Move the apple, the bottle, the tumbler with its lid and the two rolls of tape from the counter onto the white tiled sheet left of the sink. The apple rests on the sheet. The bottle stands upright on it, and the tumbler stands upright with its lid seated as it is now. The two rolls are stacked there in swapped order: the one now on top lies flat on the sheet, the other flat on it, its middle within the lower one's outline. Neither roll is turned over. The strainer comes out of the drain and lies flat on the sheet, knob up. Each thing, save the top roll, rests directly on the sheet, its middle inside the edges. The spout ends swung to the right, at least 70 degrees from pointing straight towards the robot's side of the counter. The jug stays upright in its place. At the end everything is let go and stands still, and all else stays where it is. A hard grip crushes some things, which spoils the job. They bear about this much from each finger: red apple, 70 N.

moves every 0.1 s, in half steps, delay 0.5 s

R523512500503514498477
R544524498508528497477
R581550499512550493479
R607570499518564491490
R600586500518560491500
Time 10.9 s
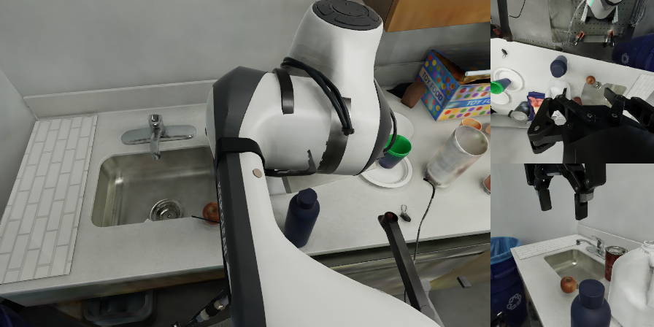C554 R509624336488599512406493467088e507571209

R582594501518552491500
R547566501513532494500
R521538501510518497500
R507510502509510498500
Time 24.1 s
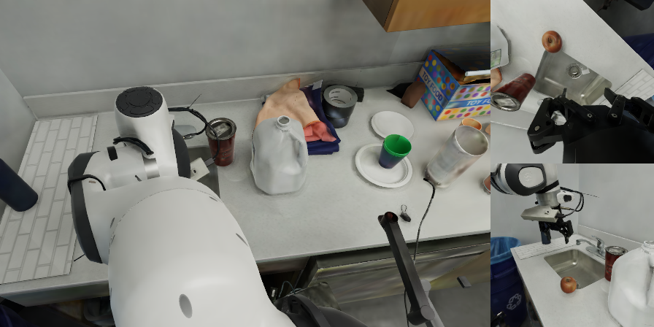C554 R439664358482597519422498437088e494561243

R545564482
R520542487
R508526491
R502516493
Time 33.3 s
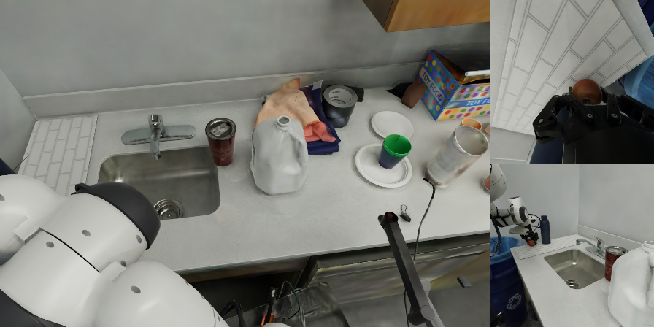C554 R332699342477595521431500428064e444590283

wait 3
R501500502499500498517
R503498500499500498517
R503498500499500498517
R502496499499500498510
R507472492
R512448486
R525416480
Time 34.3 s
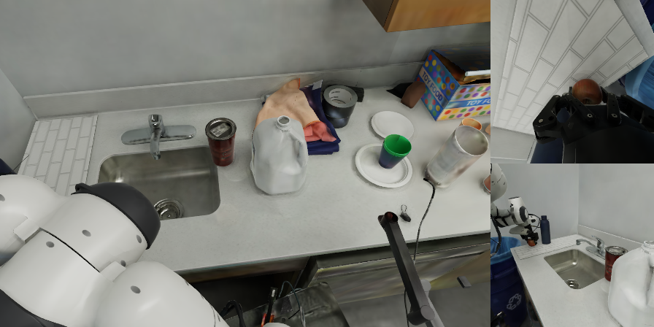C554 R332699342477595521431500428068e444590283

R538390474
R573380486498504497500
R604382496495506497500
R645398518495512494500
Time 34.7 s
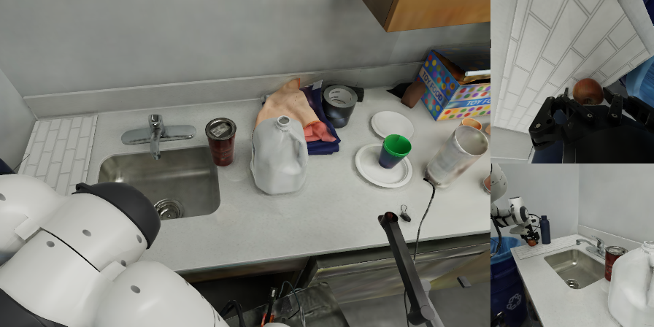C554 R332699343477595522431500428081e443590284

R671412532495516494500
R689430541495520491500
R694442545495520491500
R694450545495522491500
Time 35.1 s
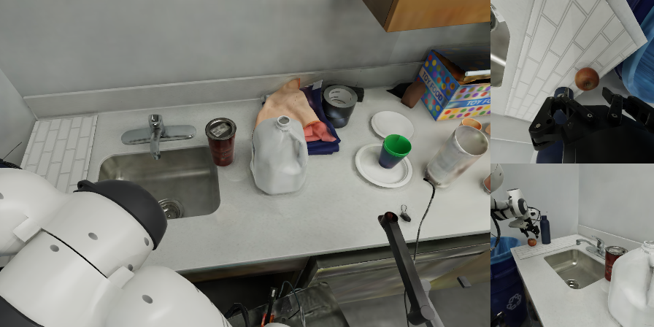C554 R334686345476594524429500430081e449584281

R690454543494522492500
R688456540495522494500
R685456540493520495500
R682458539493520498500
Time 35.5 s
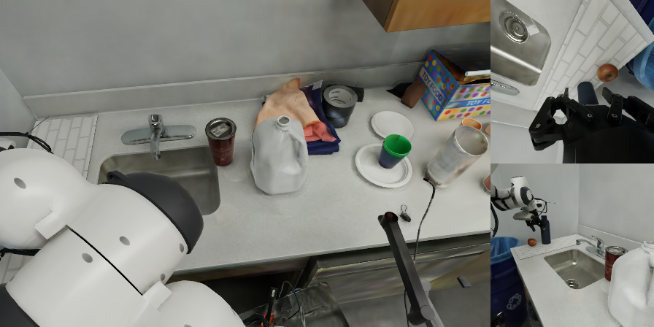C554 R351674355478594527423501436081e459575277

R679460539493520498500
R676464539492518499500
R674468538493518501500
R671474538492518503500
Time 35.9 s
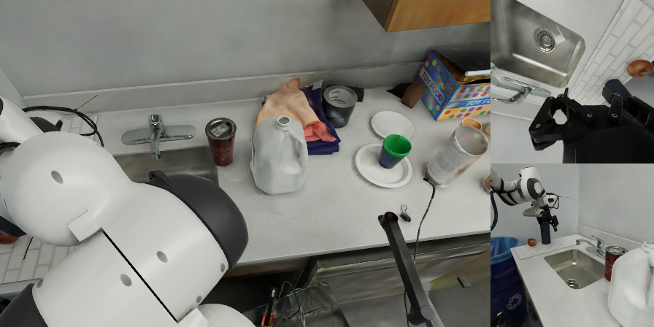C554 R381666370486594531414504450081e471569272

R671478538492518503500
R668484538492518506500
R664488539492518506500
R662492540493516508500
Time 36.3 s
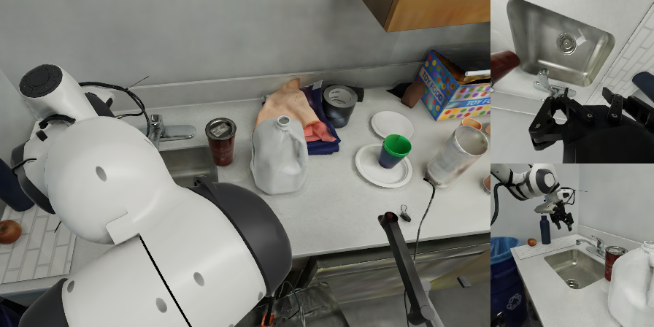C554 R408661383491594533408504462081e478566269

R658492541496516508500
R654490546497516510500
R650490554499516508500
R649492563502518509500
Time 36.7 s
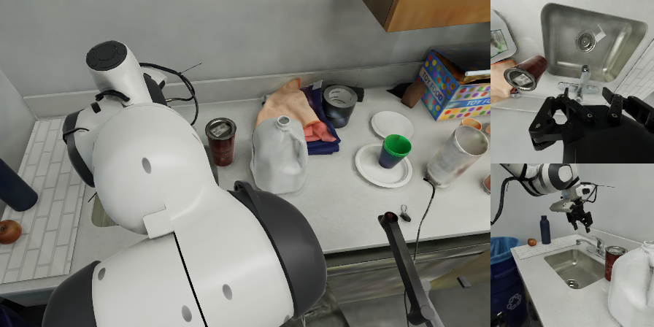C554 R435658395494594533403503474081e484565269

R649496568503518508500
R650500573503518508500
R649500575506518508500
R652500578508518507500
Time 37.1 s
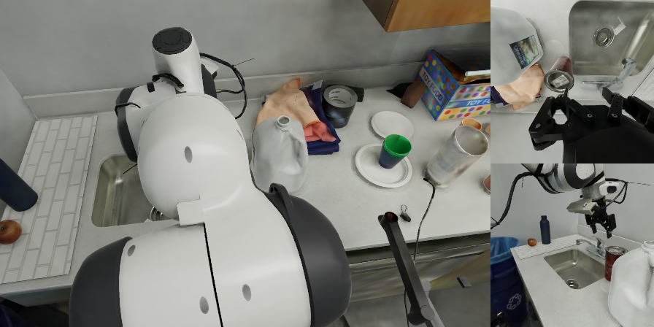C554 R463657404496594534401500487081e488565270

R652500578509520505500
R653502580510520503500
R653502580511522501500
R654504582513522500500
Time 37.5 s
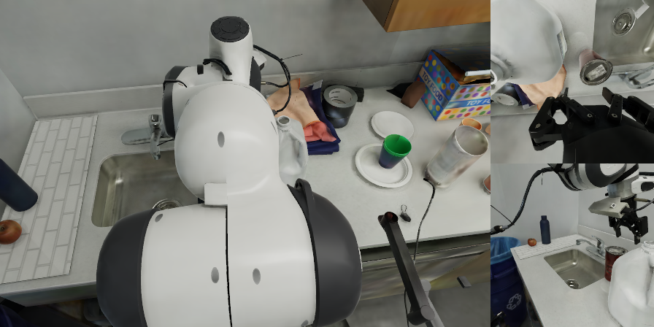C554 R489656413498593536400498500081e491566275

R656508580514522499500
R659518575516524495500
R661528571518524493500
R661546561521524491500
